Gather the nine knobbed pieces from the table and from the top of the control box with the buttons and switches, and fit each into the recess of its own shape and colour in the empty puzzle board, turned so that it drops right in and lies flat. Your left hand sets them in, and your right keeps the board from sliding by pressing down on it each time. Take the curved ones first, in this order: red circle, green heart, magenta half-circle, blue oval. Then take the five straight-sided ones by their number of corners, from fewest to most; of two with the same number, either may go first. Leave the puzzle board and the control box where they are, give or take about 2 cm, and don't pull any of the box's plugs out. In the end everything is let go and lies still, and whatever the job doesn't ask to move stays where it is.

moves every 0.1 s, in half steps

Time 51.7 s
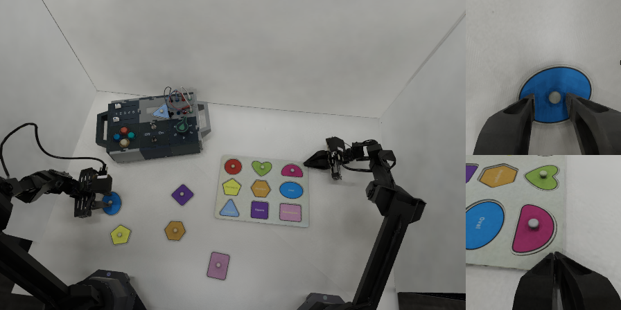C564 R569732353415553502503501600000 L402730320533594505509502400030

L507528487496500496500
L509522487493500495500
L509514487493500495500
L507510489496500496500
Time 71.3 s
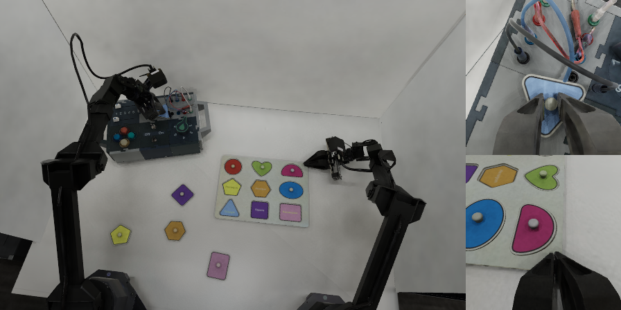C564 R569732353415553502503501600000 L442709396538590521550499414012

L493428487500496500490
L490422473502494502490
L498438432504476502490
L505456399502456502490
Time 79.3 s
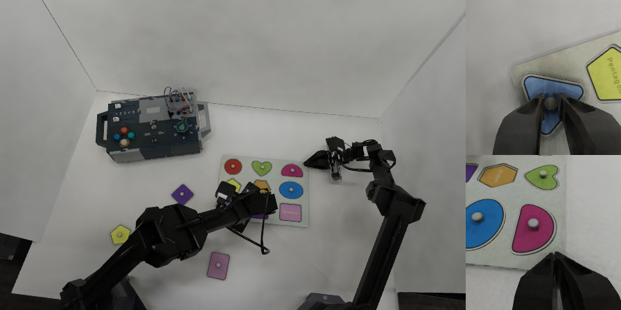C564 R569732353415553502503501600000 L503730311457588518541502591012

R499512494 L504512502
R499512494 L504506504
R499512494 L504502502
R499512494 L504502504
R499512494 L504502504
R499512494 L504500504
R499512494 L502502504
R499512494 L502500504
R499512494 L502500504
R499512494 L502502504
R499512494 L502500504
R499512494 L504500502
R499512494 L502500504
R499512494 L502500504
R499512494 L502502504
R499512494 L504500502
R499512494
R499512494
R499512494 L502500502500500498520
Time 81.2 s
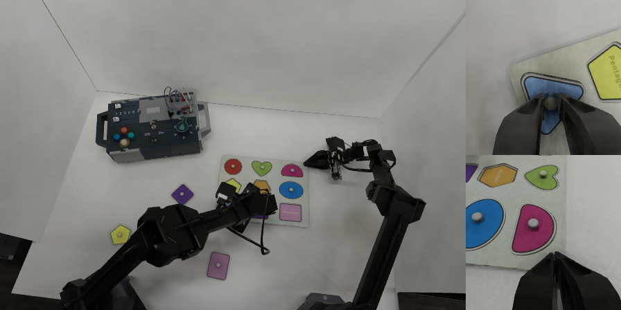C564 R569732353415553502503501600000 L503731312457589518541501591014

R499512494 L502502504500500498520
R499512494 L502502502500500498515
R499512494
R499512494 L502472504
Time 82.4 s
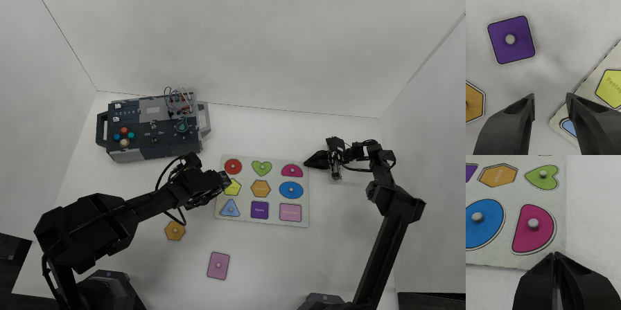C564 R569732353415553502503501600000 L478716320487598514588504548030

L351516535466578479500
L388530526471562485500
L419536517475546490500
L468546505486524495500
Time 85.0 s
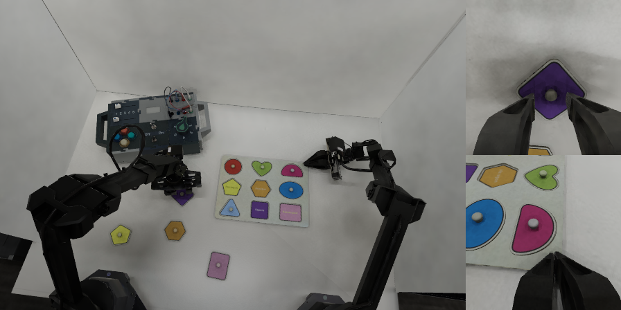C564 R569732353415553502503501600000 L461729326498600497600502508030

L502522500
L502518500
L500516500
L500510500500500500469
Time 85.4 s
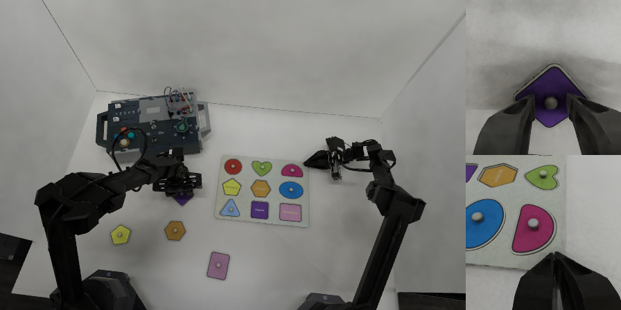C564 R569732353415553502503501600000 L461733326498600497600502508024

L500504500500498500469
L500500500500498500483
L500500500500500500489
L500500500500500500489
L500500500500500500489
L502474504
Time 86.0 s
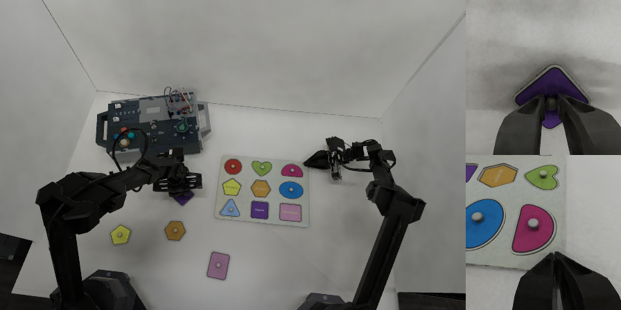C564 R569732353415553502503501600000 L461733326498600497600502508012

L505446508
L516428505500506498490
L530422503502512498490
L566442492504532498490
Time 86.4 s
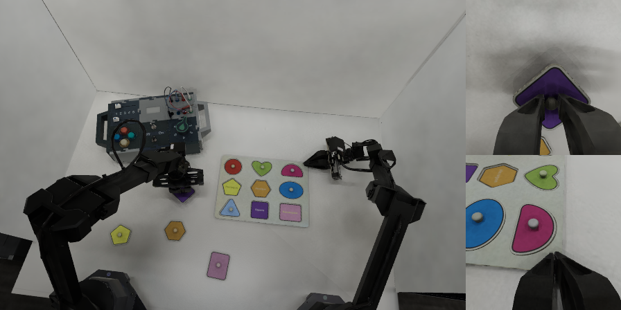C564 R569732353415553502503501600000 L464724326497600495600503503012

L595460484504548498490
L625474479504560500490
L641480477502564500490
L644492475500564500490
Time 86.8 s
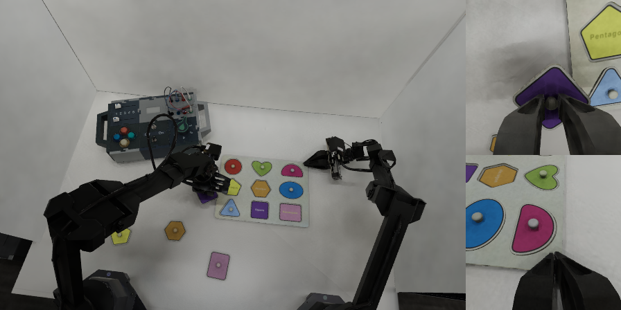C564 R569732353415553502503501600000 L486720322497600498595502468012

L647496477500564500490
L645504477500562500490
L645508477502562500490
L626520477502548500490
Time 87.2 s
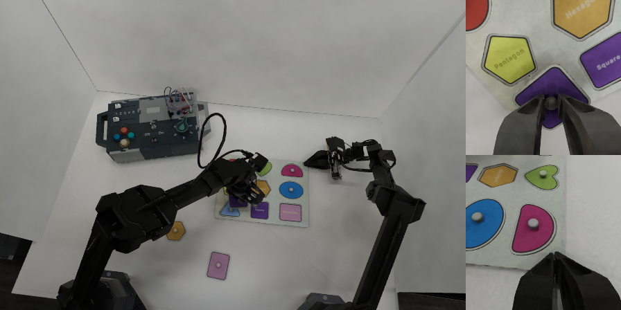C564 R569732353415553502503501600000 L512722318496600499576502435012

L608528476502536500490
L576526479502520498490
L550522479502508498490
L529512487
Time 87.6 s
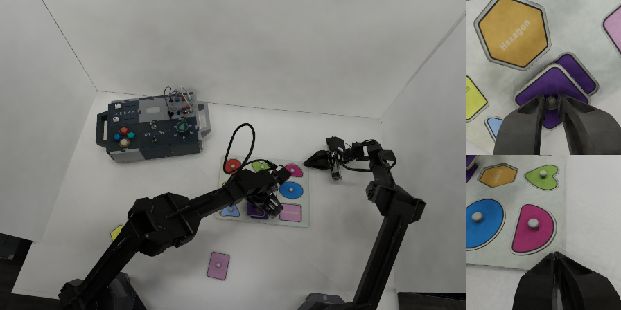C564 R569732353415553502503501600000 L524728314496600499567502426012

L520504496
L510496501
L506492503
L506490503
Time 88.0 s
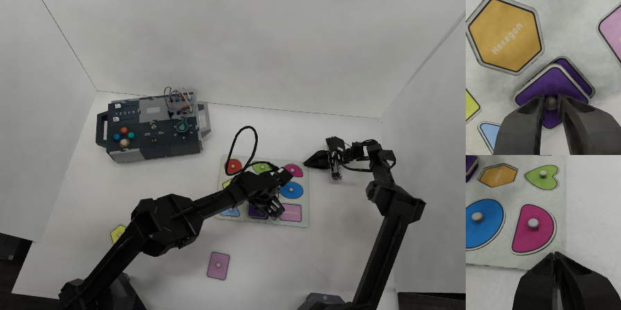C564 R569732353415553502503501600000 L525729313496600499567502426012

L506490501
L506490501
L506490501
L504492502
L506490501
L506490501
L506490501
L504490504
L504490502
L504490502
L504492504
L504492504
L504492502
L502492502
L502492502
L502492502
L502492502
L502492502
L502492502
L502492502
L502492502
L502494502
L502494502
hold
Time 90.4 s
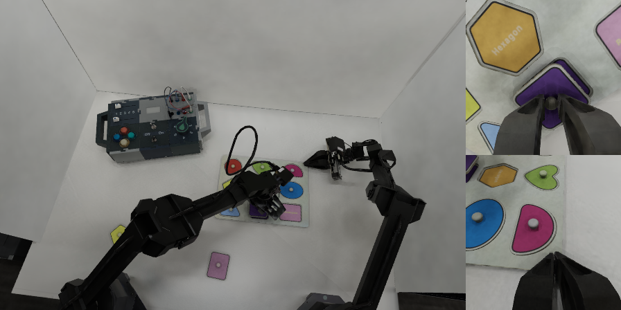C564 R569732353415553502503501600000 L526729313497600500567502426012

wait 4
R502508496 L504506496
R501512494 L505510493
R499512494 L505518490
R499512494 L505524490
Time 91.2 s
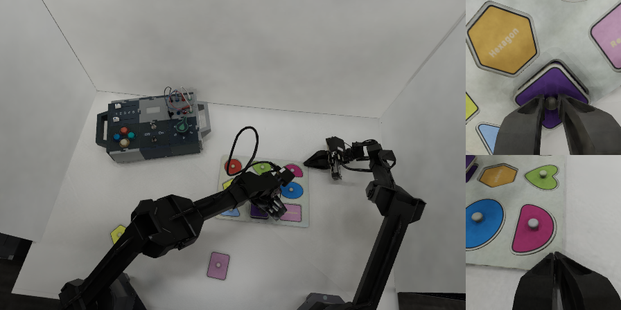C564 R569732353415553502503501600000 L527728313498600500567502426012

R499512494 L501526494
R499512494 L497532494
R499512494 L493536495
R499512494 L493536495
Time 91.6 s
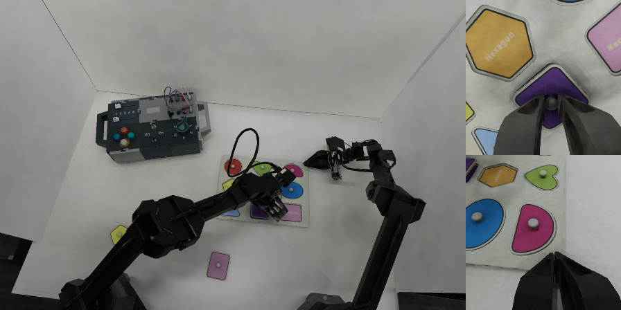C564 R569732353415553502503501600000 L528729313499600501567502426012

R499512494 L493530495
R499512494 L493528495
R499512494 L493526495
R499512494 L492524495
R499512494 L491524493496498504490
R499512494 L491524493496498504490
R499512494 L491524493496500504490
R499512494 L492524495
R499512494 L492524495496500504490
R499512494 L492524495496500504490
R499512494 L491526493496500504490
R499512494 L492524495
R499512494 L491526493496500504490
R499512494 L482528500497498506490
R499512494 L475528508496498504490
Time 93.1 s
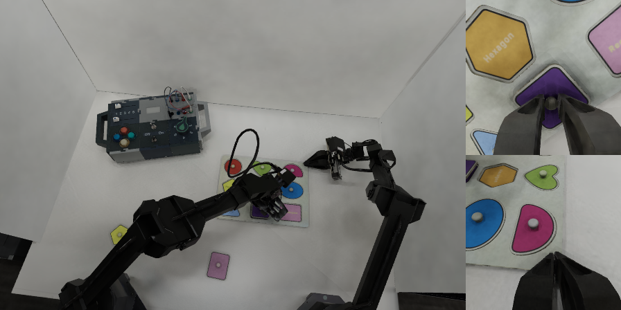C564 R569732353415553502503501600000 L528730313499600501567502426012

R499512494 L473528510
R499512494 L470532507496498504490
R499512494 L485530491497498506490
R499512494 L500530478497498506490
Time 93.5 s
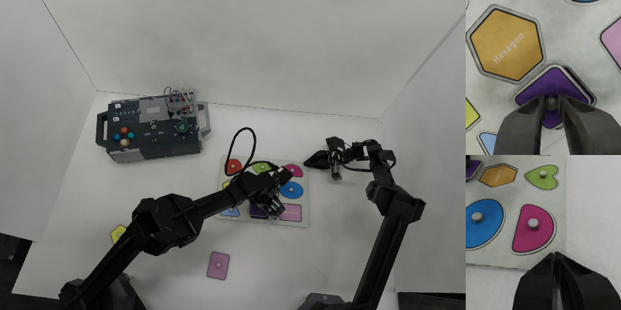C564 R569732353415553502503501600000 L527731314499600501568502426012

R499512494 L500530478496500504490
R499512494 L498532482
R499512494 L493532489
R499512494 L487534493497498506490
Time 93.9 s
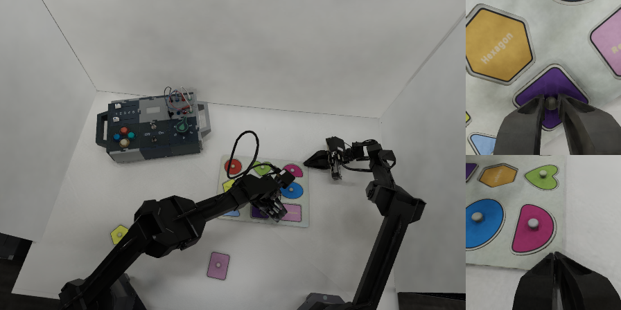C564 R569732353415553502503501600000 L528731313499600501567502426012

R499512494 L487532493497498506490
R499512494 L487532491497500506490
R499512494 L487530491496500504490
R499512494 L487530491496500504490
R499512494 L487530491496500504490
R499512494 L487530491497500506490
R499512494 L485530491497500506490
R499512494 L487530491495500507490
R499512494 L485530491495500507490
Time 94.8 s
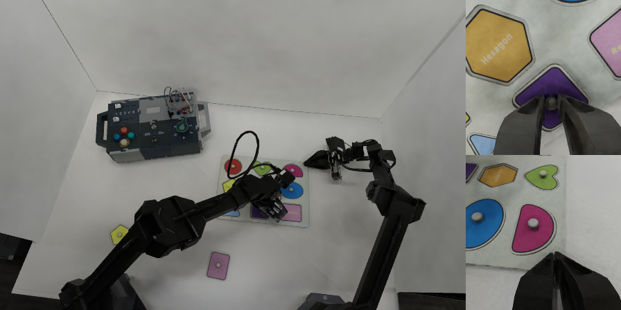C564 R569732353415553502503501600000 L528731313499600501567502426011

R499512494 L485530493496500504490
R499512494 L487530491496500504490
R499512494 L485530493497500506490
R499512494 L485530493497500506490
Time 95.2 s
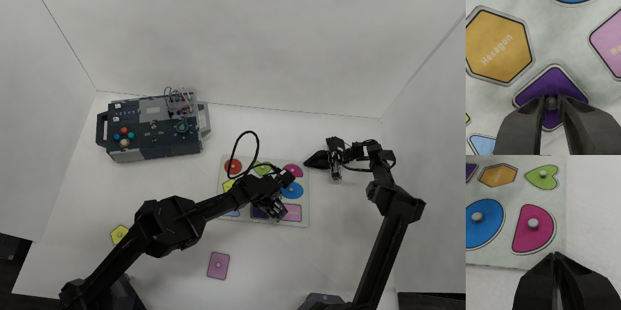C564 R569732353415553502503501600000 L528731313499600502567502426011

R499512494 L485530491495500507490
R499512494 L480514496495498507490
R499512494 L476496502497498506490
R499512494 L472498506
R499512494 L471500511
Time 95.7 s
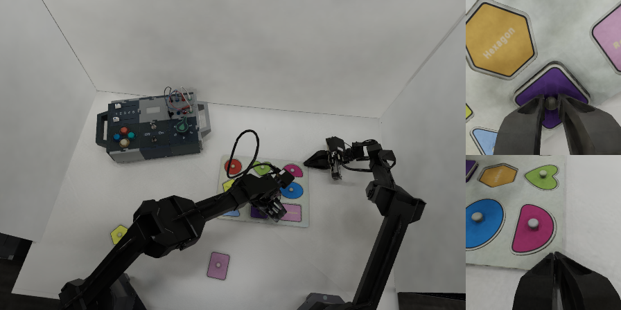C564 R569732353415553502503501600000 L527730313497600501567502426011

R499512494 L482512502
R499512492 L499522486
R499512494 L501526486
R499512494 L499532486
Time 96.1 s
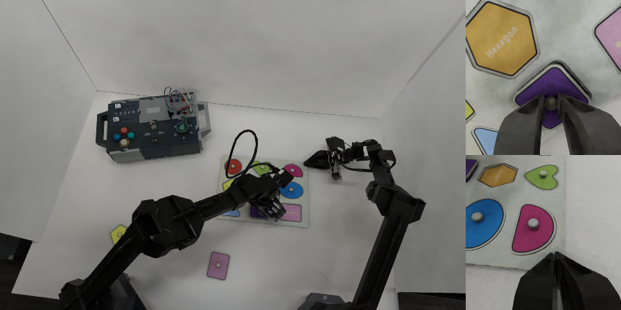C564 R569732353415553502503501600000 L527731312498600501568502426011

R499512494 L493536489
R499512494 L489538493
R499512494 L489534491496500504490
R499512494 L489530491496500504490
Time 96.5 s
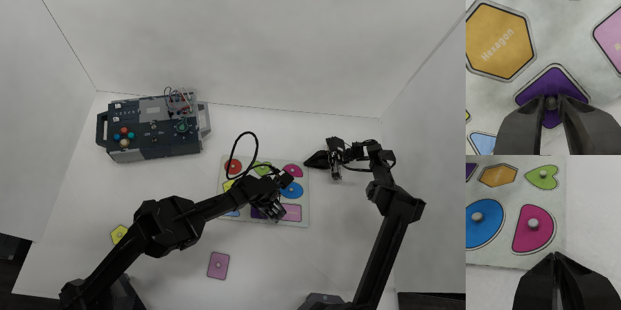C564 R569732353415553502503501600000 L527732312499600501568502426011

R499512494 L489528491496500504490
R499512494 L487528491496500504490
R499512494 L487528491496500504490
R499512494 L487526493496500504490
R499512494 L487526491496500504490
R499512494 L487526493497500506490
R499512494 L487526491496500504490
R499512494 L487526491496500504490
R499512494 L487526491496500504490
R499512494 L487526493496500504490
R499512494 L487526491497500506490
R499512494 L487526491496500504490
R499512494 L487526493496500504490
R499512494 L487526491495500507490
R499514494 L487526491496500504490
R499512494 L487528493496500504521
R499512494 L487530493496500504521
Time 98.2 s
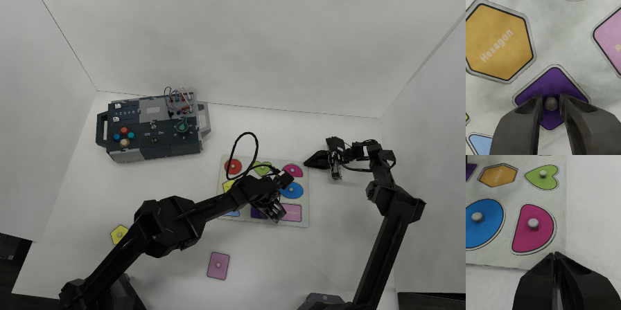C564 R569732353415553502503501600000 L527732313499600502568502426022

R499512494 L487526493496500504516
R499512494 L489526489496500504500
R499512494 L493496493496500504500
R499512494 L497468494496500504500
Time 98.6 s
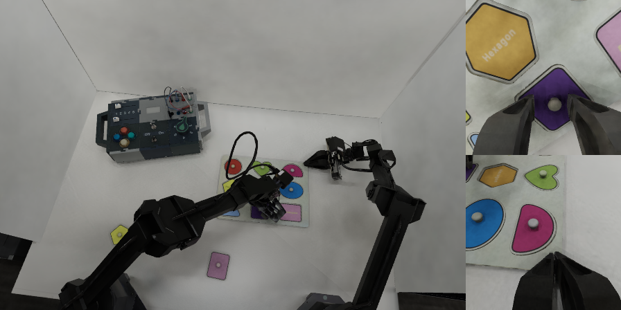C564 R569732353415553502503501600000 L526732312497600501568502427031

R499512494 L486442483496494504500
R499512494 L482420476500486498500
R499512494 L451428442506468495500
R499512494 L422448411507454493500
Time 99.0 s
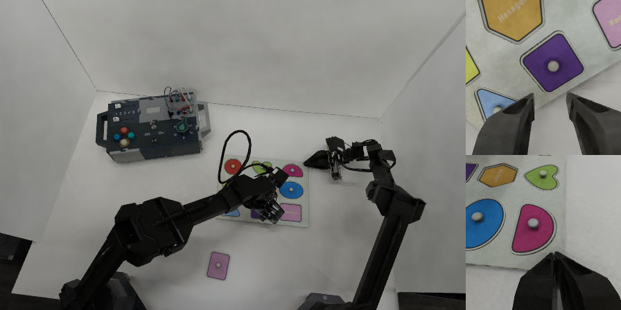C564 R569732353415553502503501600000 L521721306498600501578502437031

R500506496 L402472388507446493500
R500500500 L389488379508444495500
L379506378510442497500
L375516379510444499500
